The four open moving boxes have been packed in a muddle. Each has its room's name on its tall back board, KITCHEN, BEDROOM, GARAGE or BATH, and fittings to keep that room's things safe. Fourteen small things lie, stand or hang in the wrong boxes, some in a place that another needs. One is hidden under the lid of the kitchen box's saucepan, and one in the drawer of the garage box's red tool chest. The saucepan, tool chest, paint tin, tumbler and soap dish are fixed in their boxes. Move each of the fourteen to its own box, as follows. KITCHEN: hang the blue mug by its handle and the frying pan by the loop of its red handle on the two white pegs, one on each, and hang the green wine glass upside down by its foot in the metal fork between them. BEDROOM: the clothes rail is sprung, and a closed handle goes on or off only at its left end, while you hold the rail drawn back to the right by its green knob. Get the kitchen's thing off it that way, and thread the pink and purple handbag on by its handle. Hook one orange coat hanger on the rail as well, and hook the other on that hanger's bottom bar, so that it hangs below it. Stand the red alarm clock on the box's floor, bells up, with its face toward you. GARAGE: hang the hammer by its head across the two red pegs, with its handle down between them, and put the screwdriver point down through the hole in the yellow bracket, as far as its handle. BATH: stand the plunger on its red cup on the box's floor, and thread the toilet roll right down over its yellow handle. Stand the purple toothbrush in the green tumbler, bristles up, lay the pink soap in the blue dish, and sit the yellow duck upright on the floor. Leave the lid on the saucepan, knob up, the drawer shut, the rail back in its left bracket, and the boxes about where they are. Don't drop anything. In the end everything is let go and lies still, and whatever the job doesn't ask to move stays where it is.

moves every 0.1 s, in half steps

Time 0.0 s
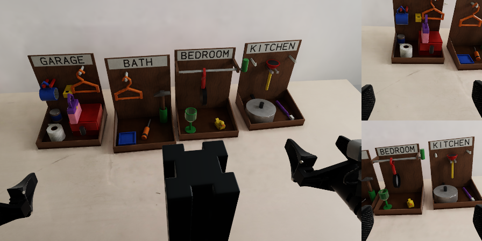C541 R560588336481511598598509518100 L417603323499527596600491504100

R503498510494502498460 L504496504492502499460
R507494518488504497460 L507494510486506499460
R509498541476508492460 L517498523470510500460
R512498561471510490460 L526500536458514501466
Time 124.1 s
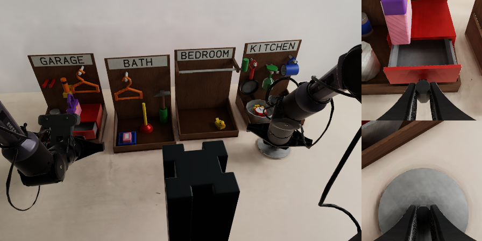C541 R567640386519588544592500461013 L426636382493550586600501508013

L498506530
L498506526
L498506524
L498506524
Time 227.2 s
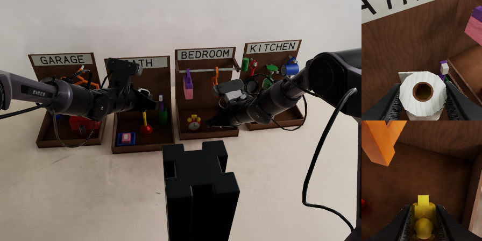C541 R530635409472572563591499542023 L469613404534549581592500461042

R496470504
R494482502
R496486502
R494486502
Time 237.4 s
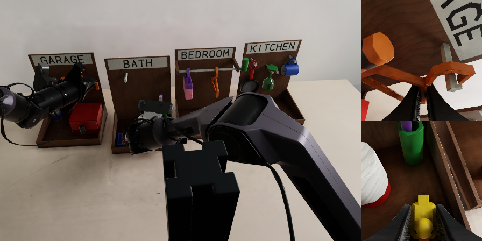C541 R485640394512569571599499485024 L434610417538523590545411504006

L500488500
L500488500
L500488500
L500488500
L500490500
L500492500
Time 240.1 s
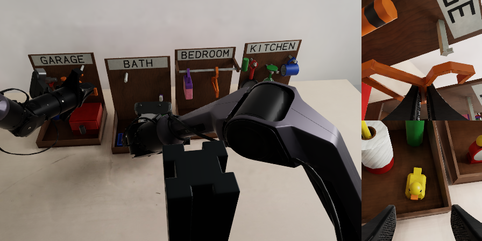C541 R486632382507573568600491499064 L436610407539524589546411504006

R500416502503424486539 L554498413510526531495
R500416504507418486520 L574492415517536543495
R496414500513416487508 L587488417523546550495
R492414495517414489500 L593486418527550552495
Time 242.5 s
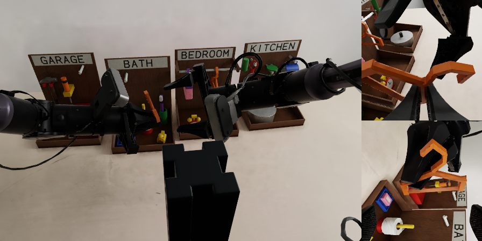C541 R494591364408534518472409529093 L485598363586532540538512408006

R501472492512490503500
R500474496510492503500
R500474496510494503500
R500472496510494503500
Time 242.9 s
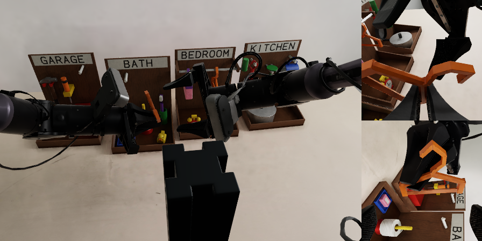C541 R494590364407533517472408528093 L485598362586532539537512408006

R500478496508494501500
R502482496506496500500
R502486496
R500492498
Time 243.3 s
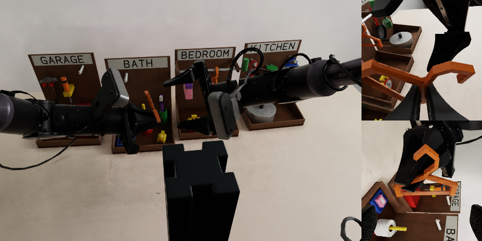C541 R494588364407533516472407524093 L485598362586532539537512408006

hold
hold
hold
R480506507502502500500
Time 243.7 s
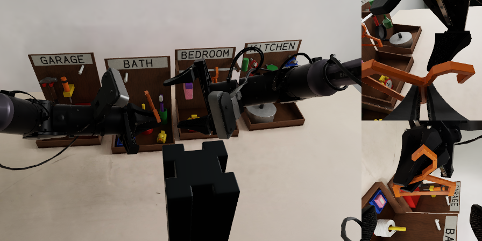C541 R494588364407532516472407524093 L485598362586532539537512408006

R459510511
R443516516
R439526520
R451526517
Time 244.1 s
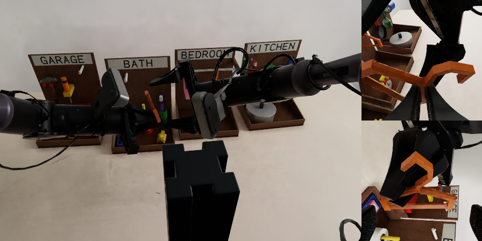C541 R486589365406532516472407522093 L485598362586532539537512408006

R463524514500502498500
R479518509
R492514507
R498512506
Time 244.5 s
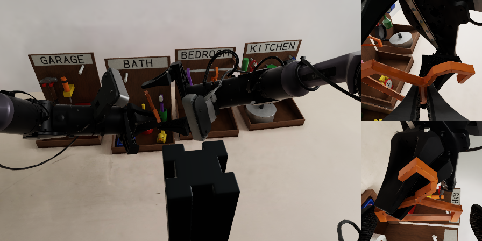C541 R483590365406532515472407522093 L485598362586532539537512408006

R498510506
R498510506500502500474
R497512508500502500474
R498510506500502500486
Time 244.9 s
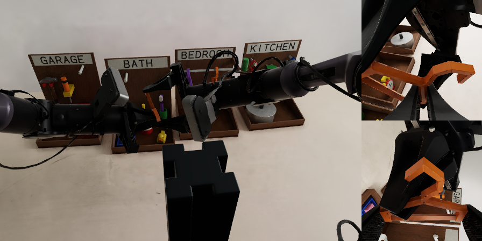C541 R483590365407532515472407521078 L485597363586532540537513408006

R498506504498502500490 L500504498
R498506504498502500490 L502504496
R500504504498502500490 L502502496
R500504504 L502502496
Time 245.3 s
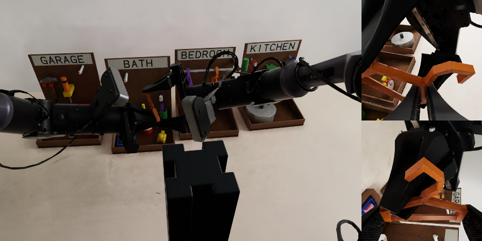C541 R483591365406532515472406521078 L485598363586532540538513408006

R500504504 L502502496
R500504504 L502502496
R500502504 L502502496
L502500496
L502500496
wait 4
L502498498500502500514
L502498498500502500513
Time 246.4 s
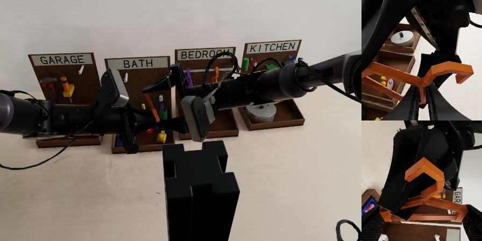C541 R483591366407532516472407523078 L485598363586532540538512408013

L502498498500500500510
R500500496
R500500496
R500500496
R500500496
R500500496
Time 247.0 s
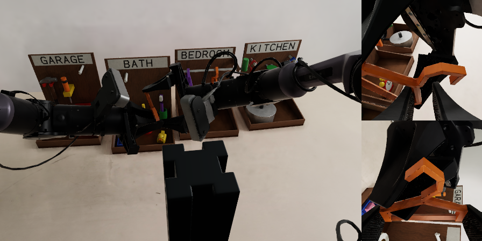C541 R483591366407532517472407523078 L485598363586532539537512408019

R500500496 L486506497498498500500
R500500496 L472510494494494500500
L453502485496496502500
R504500500 L437494480
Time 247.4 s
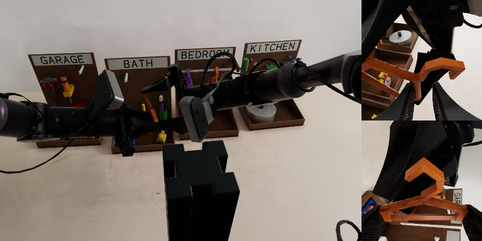C541 R482591365406532515472407522078 L482598360586532539538511408019

R506500504 L419490479498484500500
R506500504 L409488482498472496500
L390500495498448498500
L375512504500430500500
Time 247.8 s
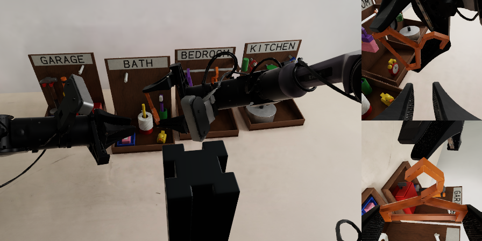C541 R483591366407532516472407522078 L469596354581531550550508414019

L363522507500418502500
L355528507500412504500
R514504501492510501490 L348526502498412504500
R528506506484518505490 L342526498496412504500
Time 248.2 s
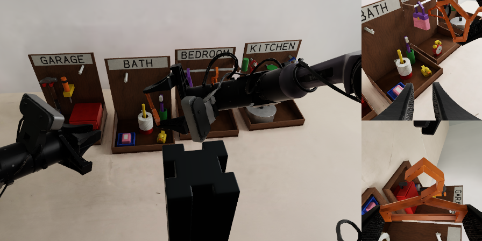C541 R484592366407532517472407525078 L449598352553529580582509443019

R545514519469534510490 L338524496492414501500
R552520531461546514490 L336524492490416497500
R558530540455556515490 L340520490488418493500
R561536542451558515490 L345518486487420489500
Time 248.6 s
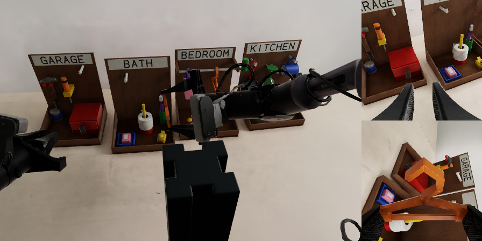C541 R492597370412533534487414549078 L425600350515530594598505483019

R565542544451560517490 L380512488487438489500
R567542544453562519490 L415510489491456491500
R567538544455562519490 L450510491492476495500
R569534547457562521490 L472506494494488500500
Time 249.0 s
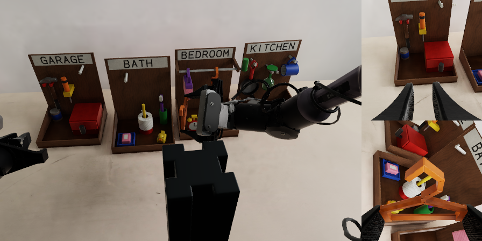C541 R502604377424537553515431571078 L414600348496532595600501504019

R569528552460562524490 L482508497494492500500
R569522556464560524490 L486510497494494500500
R569526556464562526490 L488508497494496500500
R571536553462562526490 L488508497494496500500
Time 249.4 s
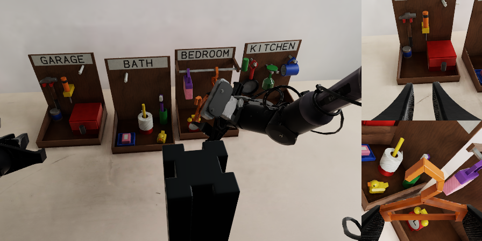C541 R514608386441541569548450571078 L413601348494533594600500506019

R571544551460562528490 L490506499496496500500
R571546553462562530490 L494502500
R567542556466562532490 L496498502
R564536562470562534490
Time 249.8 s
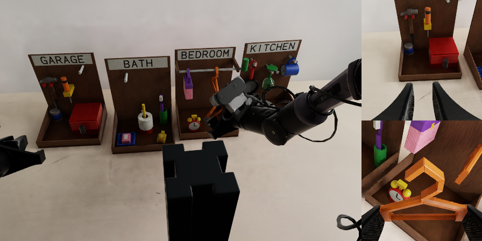C541 R525616394460550577578474557078 L412601347494534594600500507019

R556534572474560536490
R549534581476558537490
R530532600486544529490
R515530615495532522490
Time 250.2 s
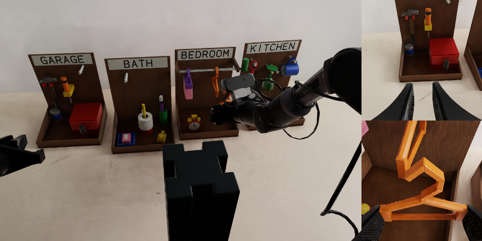C541 R532623408475554580595495532078 L412601347493534594600500507019

R499522602503518512490
R491516582506508506490
R491506546
R494500524
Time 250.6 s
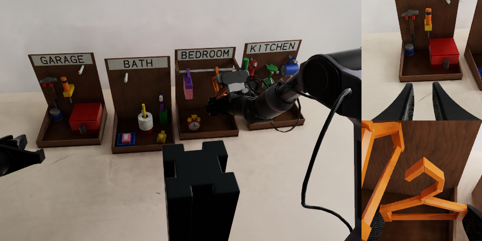C541 R531626419478552582596499527078 L412601347493534594600500507019

R497496510
R499496508
R499496508
R499496508
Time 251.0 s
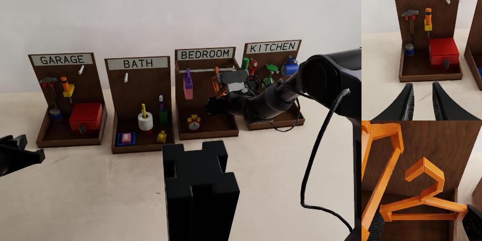C541 R531626419478552582596499526078 L412601348493534594600500507019

R500496506
R500496504
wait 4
R484498497502496498490
R470496492502494496490
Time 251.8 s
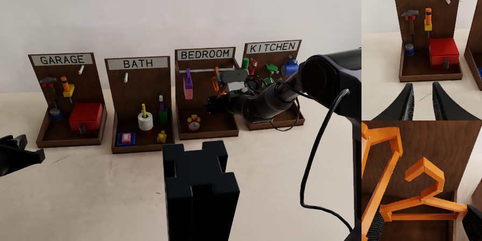C541 R531626420478552583596499527078 L412601348493534594600500507019

R470496492502494496490
R466496492
R466496492
R472498492
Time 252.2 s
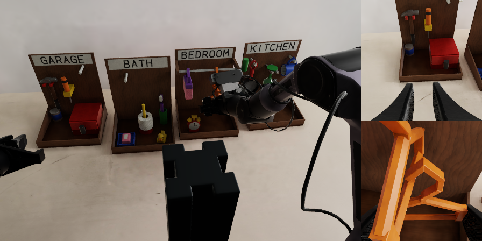C541 R527626419477552582596497529078 L412601348493534594600500507019

R478498495500500502490
R482498495
R488498497500502502490
R494500498
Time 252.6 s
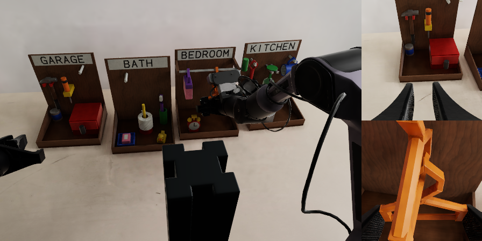C541 R525626418477552583596499527078 L412601348493534594600500507019

R494502500502500500490
R492506499
R492510499
R492512497
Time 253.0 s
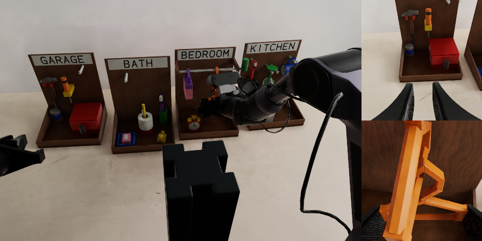C541 R525627419478552583596498527078 L412601348493534594600500507019

R492512497
R492506495
R492502495
R492500495
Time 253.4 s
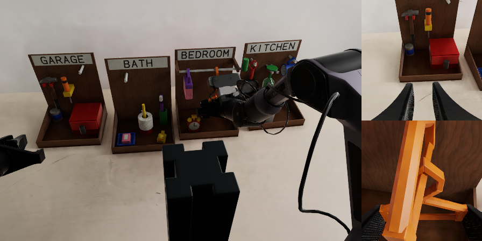C541 R526628419478551583596498526078 L412601348493534594600500507019

R492502494
R492502494
R492502494
R492502494
R494502496
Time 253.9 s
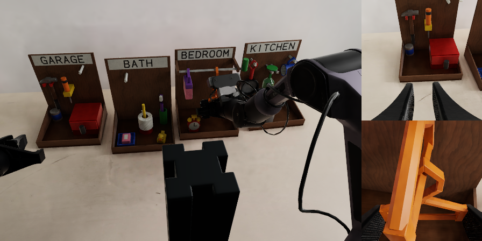C541 R525628419478551583596498527078 L412601348493534594600500507019

R496502496
hold
hold
hold
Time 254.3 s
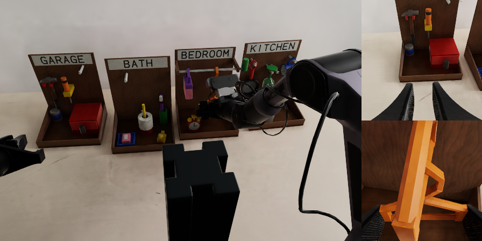C541 R525628418477551583596498528078 L412601348493534594600500507019

hold
hold
R500500500498500500519
R500500500498500500519
R500500500498500500513
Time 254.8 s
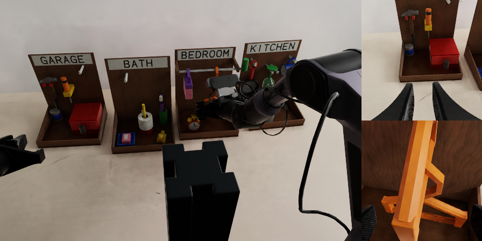C541 R525628418477551583596498528095 L412601348493534594600500507019

R500500500
hold
hold
hold
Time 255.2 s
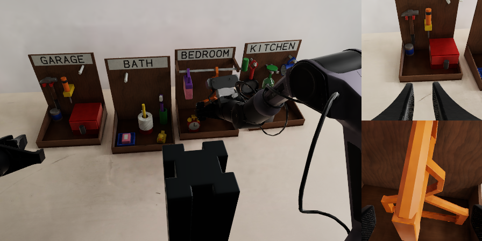C541 R525629418477552582596498528096 L412601348493534594600500507019

R500496502
R500494504
R502484494
R505476486504500502500
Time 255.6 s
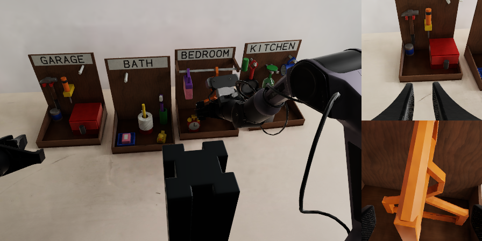C541 R525628418477552582596498528096 L412601348493534594600500507019

R512468465
R517470447
R535462426500502500500
R550454413500504498500
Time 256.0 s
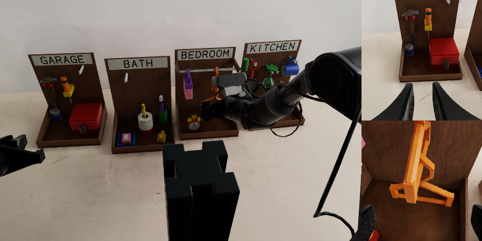C541 R528622408477552582596499528096 L412601348493534594600500507019

R563454394498504498500
R574458380494504498500
R580458375496506500500
R578458371500506500500
